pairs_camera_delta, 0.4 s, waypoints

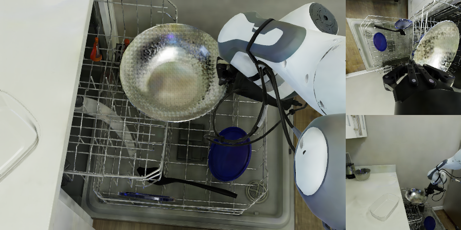R 125 -83 1105, -41 25 88, -90 -26 -35, 8. Camera 852, 4 -34 -94

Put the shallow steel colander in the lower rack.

position x=+135 y=+28 z=-12 rotation rx=-0.5 ry=+1.5 rz=+9.1 grip=-8
